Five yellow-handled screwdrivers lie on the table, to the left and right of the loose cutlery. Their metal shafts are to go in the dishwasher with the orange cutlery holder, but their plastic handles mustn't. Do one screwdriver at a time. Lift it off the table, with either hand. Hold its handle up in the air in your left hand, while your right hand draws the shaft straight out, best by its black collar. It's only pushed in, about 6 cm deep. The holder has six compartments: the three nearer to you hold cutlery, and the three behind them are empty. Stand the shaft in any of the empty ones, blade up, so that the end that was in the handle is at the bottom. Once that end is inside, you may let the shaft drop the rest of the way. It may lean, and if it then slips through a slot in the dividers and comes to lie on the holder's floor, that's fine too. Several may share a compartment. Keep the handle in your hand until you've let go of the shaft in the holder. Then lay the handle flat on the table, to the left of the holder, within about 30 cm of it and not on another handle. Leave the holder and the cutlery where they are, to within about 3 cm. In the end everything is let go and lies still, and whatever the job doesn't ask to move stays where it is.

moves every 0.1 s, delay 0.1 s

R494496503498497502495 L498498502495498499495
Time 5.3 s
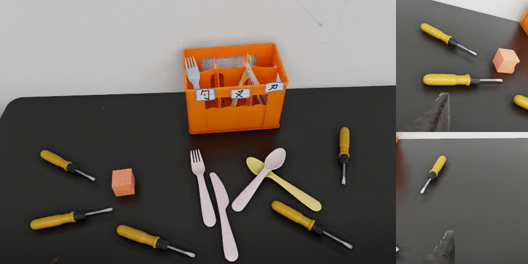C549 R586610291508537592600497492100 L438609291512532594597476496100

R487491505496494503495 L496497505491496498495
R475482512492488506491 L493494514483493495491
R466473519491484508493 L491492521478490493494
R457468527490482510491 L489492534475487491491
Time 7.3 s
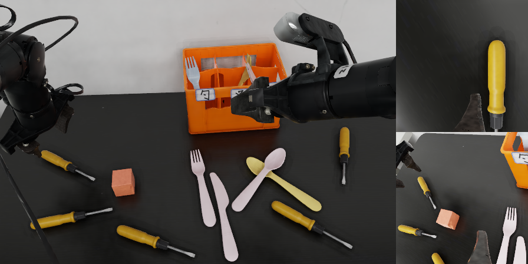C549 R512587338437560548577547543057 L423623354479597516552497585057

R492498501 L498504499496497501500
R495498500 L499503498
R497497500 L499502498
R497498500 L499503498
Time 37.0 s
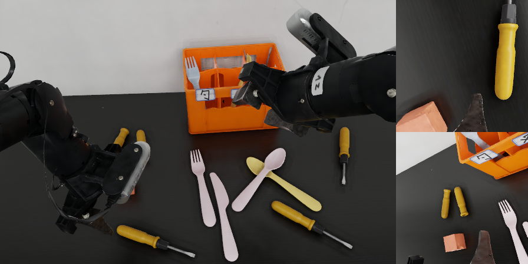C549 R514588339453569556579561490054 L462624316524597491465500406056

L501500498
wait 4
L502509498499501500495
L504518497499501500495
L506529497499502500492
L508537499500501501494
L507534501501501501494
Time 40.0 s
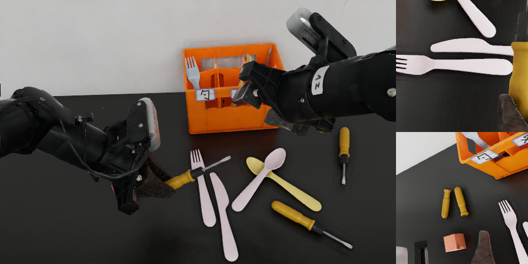C549 R514588339453569556579561490054 L486615327571570505521485403017

L535478539491479476490
L532479530495485481490
L529480522497490485490
L523484514499495490490
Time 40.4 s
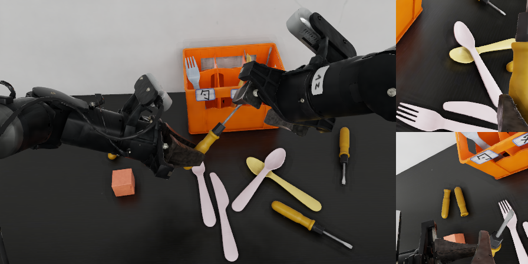C549 R514588339453569556579561490054 L498608336584553514533471410017

L517488509499497493490
L509494506499498496490
L504498506
L501500506
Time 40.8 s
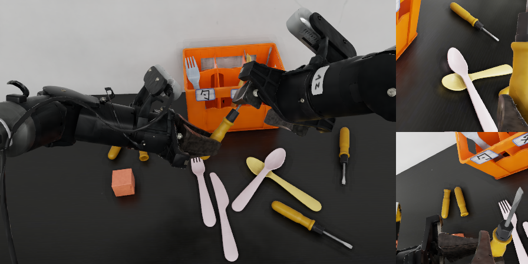C549 R514588339453569556579561490054 L502606336587548514532468411017

L500500505
L500500505
L500499505
L500499505
L500500505
L500499505
L500500505
L500500505
L500500505
L500500505
L500499505
L500499504
L500500503
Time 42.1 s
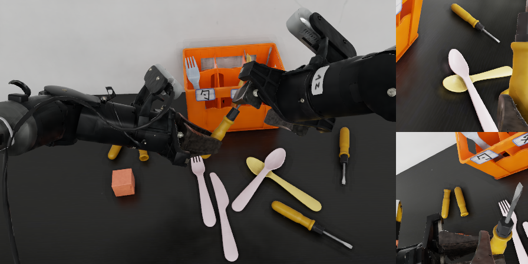C549 R514588339453569556579561490054 L502606337587548515533468411017

L500500503
L500500502
L500500502
L500500502
L499500502
L499500502
L500500502
L500500502
L499500502
R494506504500500500491 L500500500
R487512509500500500491 L501499499
R484516513501500501484
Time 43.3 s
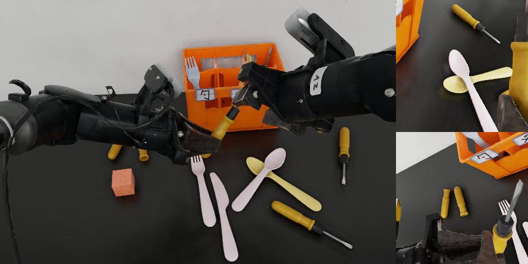C549 R513590340454570555580560491046 L502606337587547515533468411017

R483516516501501502488
R486512514502501502495
R489508512
R493502508
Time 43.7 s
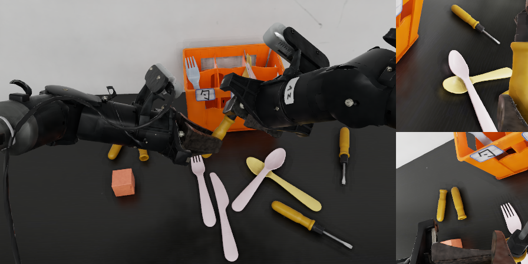C549 R509597343454570555580559491035 L502606337587547515533468411017

R496498505501502502500
R498497503501502502466
R498497503501501502466
R499498502501501502481
